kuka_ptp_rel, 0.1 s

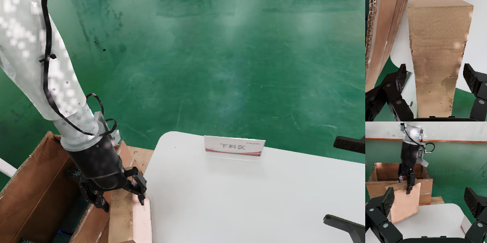R joints 60 -36 -14 74 -44 -87 0, 370 -45 465, 17 98 -14, 98 -16 8, 97. L joints -136 52 129 -70 57 80 -137, 331 300 213, -16 -7 -98, 44 -90 0, 81. Camera 215 58 724, 59 27 -76, 29 -95 -11

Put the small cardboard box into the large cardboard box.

L: PTP_REL {A1 0.03, A2 0.03, A3 -0.01, A4 0.08, A5 -0.01, A6 0.02, A7 0.02}
L: GRIP(39.4)
